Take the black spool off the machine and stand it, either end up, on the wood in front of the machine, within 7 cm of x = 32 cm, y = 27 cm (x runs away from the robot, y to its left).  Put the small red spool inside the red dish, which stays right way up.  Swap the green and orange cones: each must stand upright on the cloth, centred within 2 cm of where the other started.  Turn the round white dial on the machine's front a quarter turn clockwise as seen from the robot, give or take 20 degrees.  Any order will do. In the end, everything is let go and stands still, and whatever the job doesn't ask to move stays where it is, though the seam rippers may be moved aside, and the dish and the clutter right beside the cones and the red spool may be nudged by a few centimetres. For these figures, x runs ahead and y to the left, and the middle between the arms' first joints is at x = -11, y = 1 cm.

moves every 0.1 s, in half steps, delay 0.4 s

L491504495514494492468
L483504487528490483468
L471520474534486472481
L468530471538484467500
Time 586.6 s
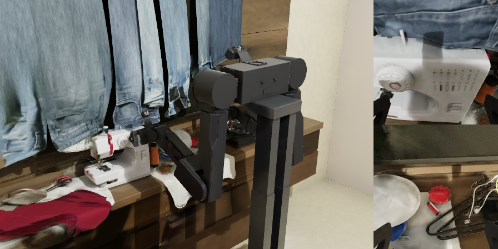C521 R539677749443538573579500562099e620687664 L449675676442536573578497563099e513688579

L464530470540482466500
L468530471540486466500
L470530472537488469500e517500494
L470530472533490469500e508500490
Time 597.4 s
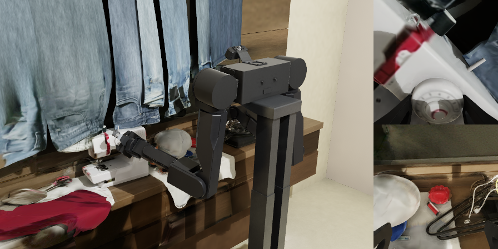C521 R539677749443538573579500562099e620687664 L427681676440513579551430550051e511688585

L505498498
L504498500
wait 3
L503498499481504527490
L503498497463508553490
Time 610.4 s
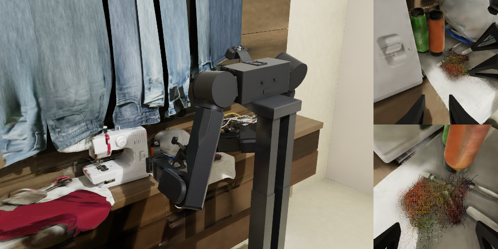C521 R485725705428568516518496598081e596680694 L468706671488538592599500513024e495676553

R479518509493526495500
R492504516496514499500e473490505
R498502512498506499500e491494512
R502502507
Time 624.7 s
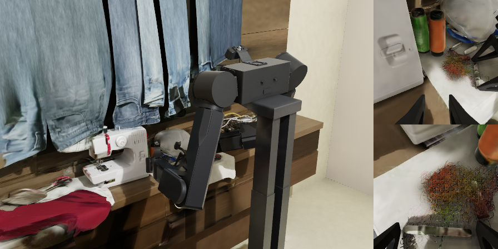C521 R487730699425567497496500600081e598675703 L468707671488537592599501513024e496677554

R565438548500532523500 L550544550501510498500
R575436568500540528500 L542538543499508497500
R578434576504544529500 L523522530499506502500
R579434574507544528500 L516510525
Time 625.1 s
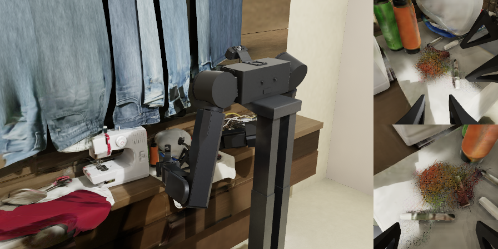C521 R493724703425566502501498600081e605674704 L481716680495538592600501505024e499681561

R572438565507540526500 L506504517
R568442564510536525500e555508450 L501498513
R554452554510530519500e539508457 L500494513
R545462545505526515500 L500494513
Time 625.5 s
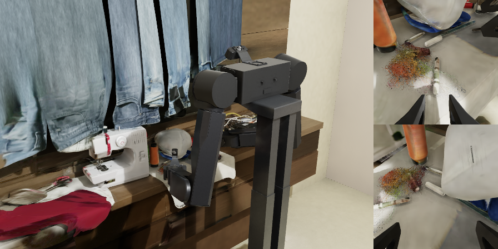C521 R509714718419552527531498595081e623675699 L489723686500538592600499501024e501683568

R521468523504514512500 L500494513
R513474516504510508500 L500494513
R505486504502506505500 L498494510
R500488500 L500498504
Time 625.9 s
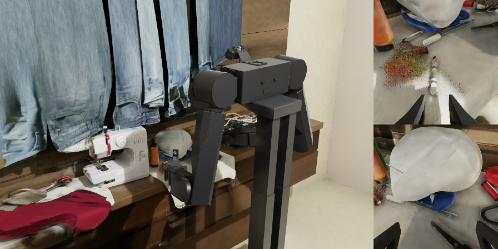C521 R521707730422540548552498585081e633676691 L489724686500538592600499500024e501684568

R499490497
R498490499
R498490499
R498490499
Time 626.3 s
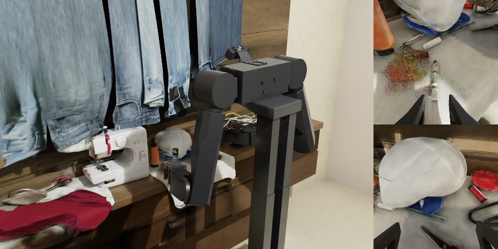C521 R524703733424535554558499582081e635676689 L489723687500538593600500500024e501684569

R498492499
R496494499
R497498497
R497498497
R497500497
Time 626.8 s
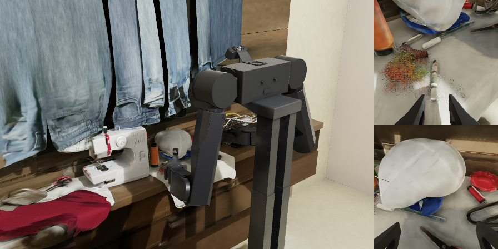C521 R525703733424534555558499581081e635676689 L489723687500538593600500500024e501684569

hold
hold
hold
hold
L498508512500502500507
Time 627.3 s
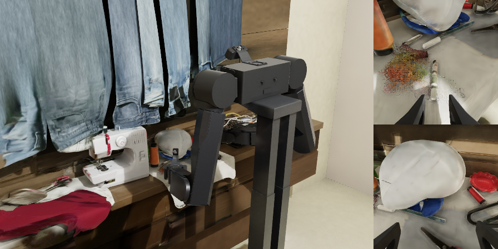C521 R525702733424534555558499581081e635676689 L489723687500538593600500500024e501684569

L496516522500502500507
L494522528
L495522524498502499500
L500524513
L498520506
L500520500
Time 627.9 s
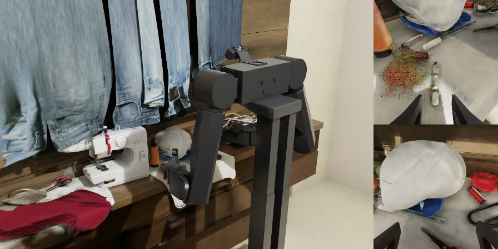C521 R524702733424534555558499581081e635676689 L488724690501537593600500499031e500684572

L502520501
L499512502
L499504502
hold
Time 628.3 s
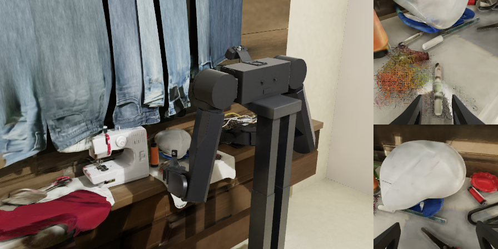C521 R524702733424534555558499581081e635676689 L488728693502538593600500498031e498684577

hold
hold
L501502498500500500469
L501500498501500498469
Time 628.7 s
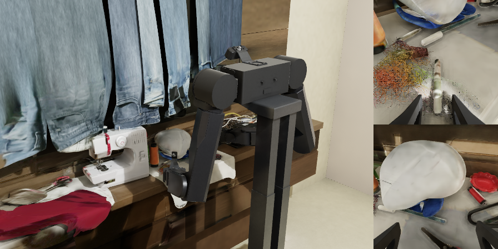C521 R524702733424534555558499581081e635676689 L488730694502538592600500498031e498685577

L501502498500500500483
L499502497500500500493
L501500498500500500493
L501500498500500500493
L500476496
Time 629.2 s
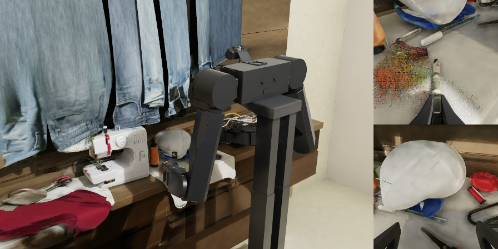C521 R524702733424534555558499581081e635676689 L488730694502538593600500498008e498685577

L497452490
L489426483
L477418470502496501493
L446408446497492501493
L432392436497490501493
L416380426497488507493
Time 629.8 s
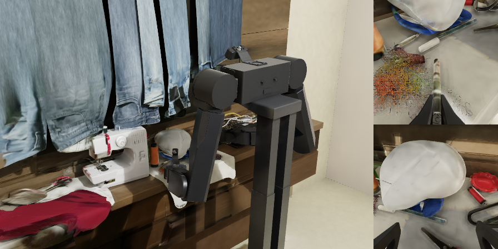C521 R524702733424534555558499581081e635676689 L489725694503539592600499497008e498684576

L415374426498488506493
L413376425498486506493
L404382424495482507493
L400392424496478505493
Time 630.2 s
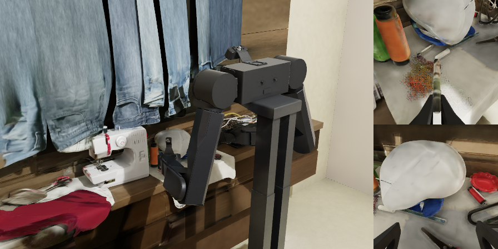C521 R524702733424534555558499581081e635676689 L482711687501543590600497500008e496682568

L395396427496474505493
L392404428494470504493
L389402431496470505493
L387402447499472504493
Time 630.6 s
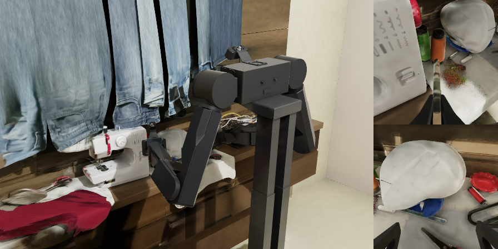C521 R524702733424534555558499581081e635676689 L462687672490548587599497513008e489674556

L380400462499474508493
L395424495502484507493
L406454516500490504493
L432484522
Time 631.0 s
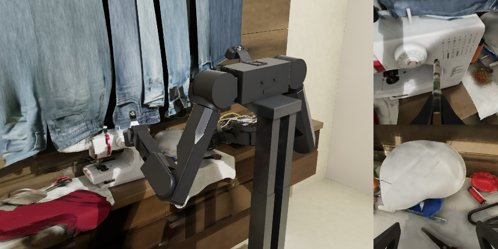C521 R524702733424534555558499581081e635676689 L441672658474554580594497533008e482668551

L458494521
L480502508
L491498501
L496496499
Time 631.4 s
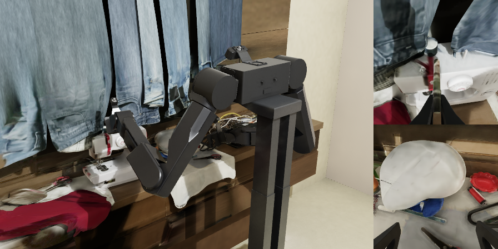C521 R524702733424534555558499581081e635676689 L423659658463552577590500543008e473664555

L496496499
L497494497
L497494497
L496494499
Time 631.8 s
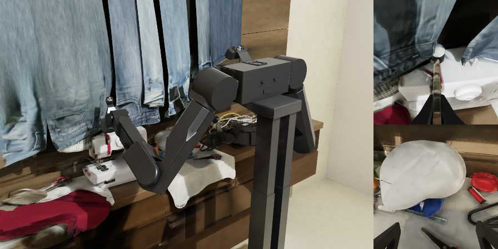C521 R524702733424534555558499581081e635676689 L419660660463553576590499543008e470663558

L498496499
hold
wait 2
L495490513489504494493
L490482526480506490493
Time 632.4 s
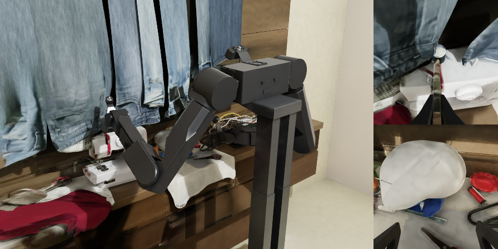C521 R524702733424534555558499581081e635676689 L419659660463553576590500543008e468662559

L478474537486504497493
L482488536493502497493
L489516530495500496493
L489518530
L495520519
L501522513
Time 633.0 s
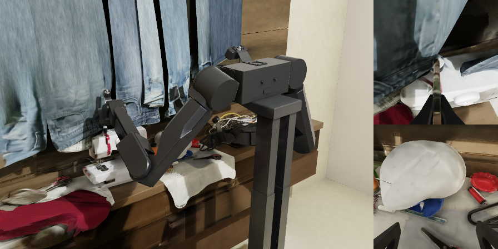C521 R524702733424534555558499581081e635676689 L417655664468561573592501540008e462659564

L502524505
L503528503
L507532503
L510536502
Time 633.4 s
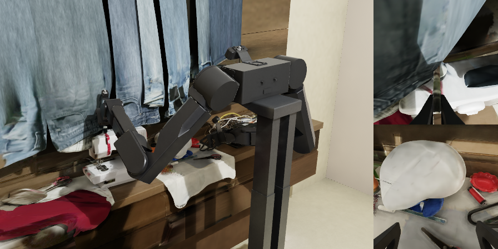C521 R524702733424534555558499581081e635676689 L414657668468563571591500540008e460658568

L511534500
L509530499
L515524495
L519524488
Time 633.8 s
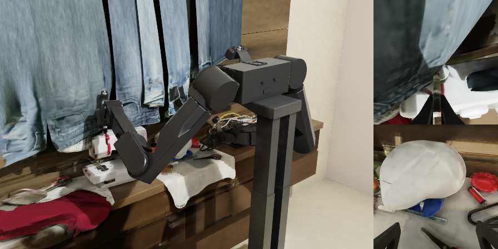C521 R524702733424534555558499581081e635676689 L414658669467561572591501541008e460658569

L525524484
L527520480
L525520479
L523520479
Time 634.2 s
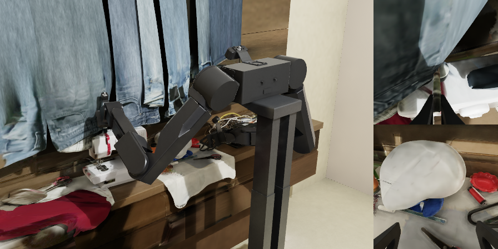C521 R524702733424534555558499581081e635676689 L414660669468562572591501541008e461659568

L524520477
L524522477
L524520477
L521518478
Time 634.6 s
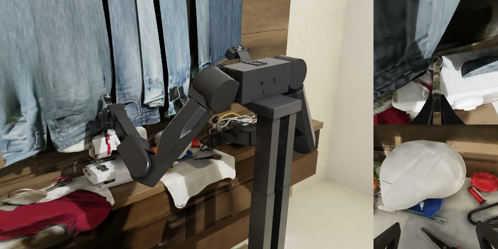C521 R524702733424534555558499581081e635676689 L417660667468562572592501540008e463660566

L513516481
L507508488
L503490493
L503480493
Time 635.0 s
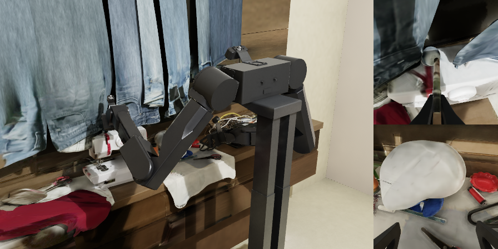C521 R524702733424534555558499581081e635676689 L421662664469562572592500540008e465661563

L502472494
L499466497
L498472499
L498482499
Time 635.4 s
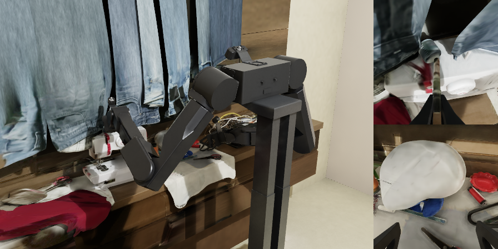C521 R524702733424534555558499581081e635676689 L422663663470564571592499540008e466661562

L499490497
L499490497
L499490497
L498494499
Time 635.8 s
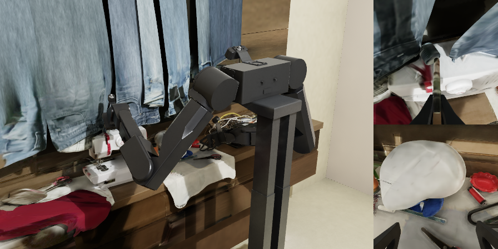C521 R524702733424534555558499581081e635676689 L422660662470564571592499540008e465660562

hold
hold
hold
L499488504500496500493
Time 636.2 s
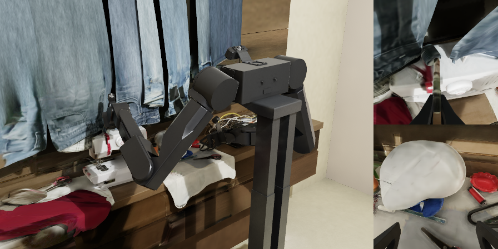C521 R524702733424534555558499581081e635676689 L422659662469563571592500540008e465660562

L498478506500492500493
L497476518499484502493
L499486525498478499493
L513500541500482496493
L513508541499482497493e491506548
L508508535497482497493e487500542
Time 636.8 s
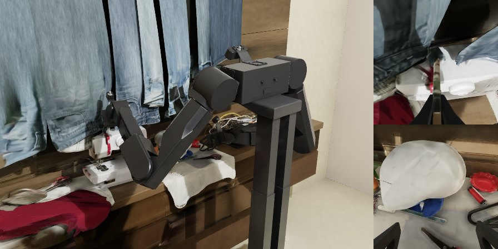C521 R524702733424534555558499581081e635676689 L420656661464564568588501547008e464660564

L507510533494482498493
L503506531499486497493
L510516536500492496493
L499520521497494497493e488490515
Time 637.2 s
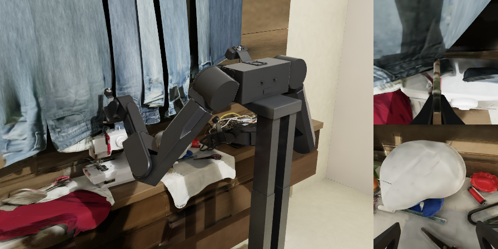C521 R524702733424534555558499581081e635676689 L418655665453566559578500562008e463663573

L499520519e483484505
L499516508494502500493
L496512500
L500510504
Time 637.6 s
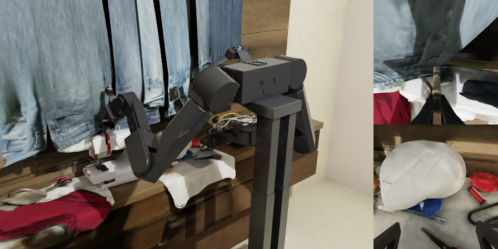C521 R524702733424534555558499581081e635676689 L418654669447565554571500570008e462663579

L500510504
L500510504
L501508503
L500506500
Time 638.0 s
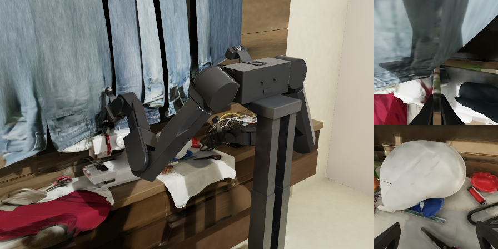C521 R524702733424534555558499581081e635676689 L418655671448566554571499570008e460662580

hold
hold
hold
L500506500
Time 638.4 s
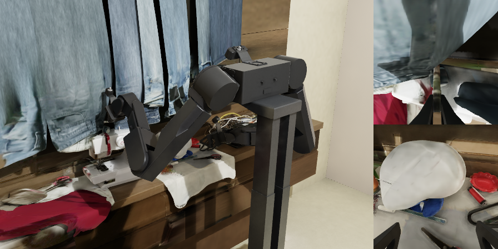C521 R524702733424534555558499581081e635676689 L418656671448567553571499570008e460661580

L500512500
L502516501
L504522500
L505526498e497494484
L506530496e496492482
L505526491
L503518493
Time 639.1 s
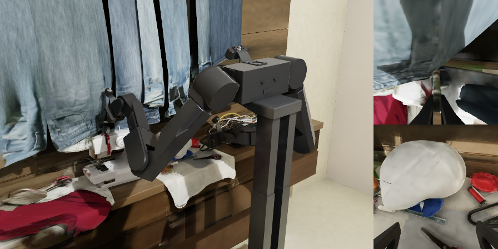C521 R524702733424534555558499581081e635676689 L417656672447566553571500570008e460661580

L510516491
L512516490
L516516487
L518510487
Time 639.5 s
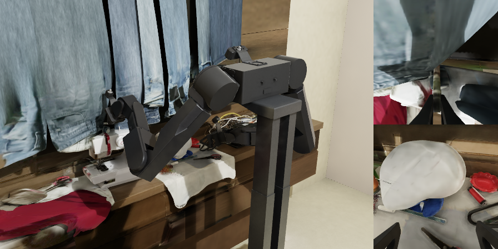C521 R524702733424534555558499581081e635676689 L417658672447566553571500570008e459660579

L518508487e498492478
L518508487e496490477
L515508488
L515508495
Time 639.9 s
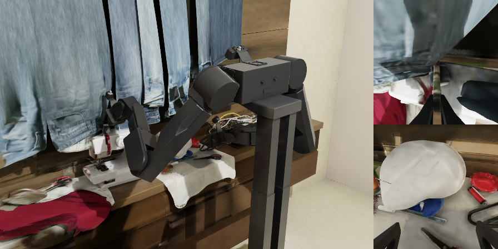C521 R524702733424534555558499581081e635676689 L418660671448567553571500571008e460661578

L514510497
L512510496
L508510496
L503510497
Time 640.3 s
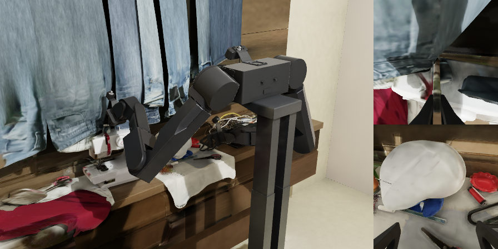C521 R524702733424534555558499581081e635676689 L419659670447566553570500571008e459659576

L503510497
L503508497
L503506499
L501506498
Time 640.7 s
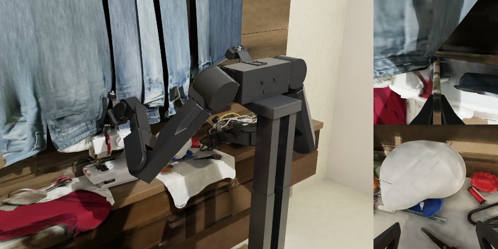C521 R524702733424534555558499581081e635676689 L420659670447566553571500570008e459659575

L501506498
L501506498
L500504500
L500504500
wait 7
L498494499
L498486499
L497486507
L494484515
L492488516e484484509
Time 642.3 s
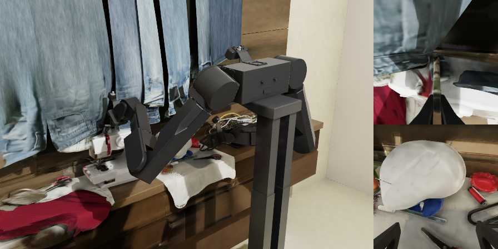C521 R524702733424534555558499581081e635676689 L421660669448567553571500570008e459659575

L493492512e484482503
L495496509
L494498504
L496498505
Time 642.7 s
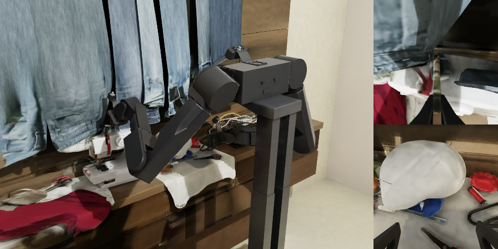C521 R524702733424534555558499581081e635676689 L421661669449568552571499570008e459659575

L497496503
L502496501
L504496495
L507496492
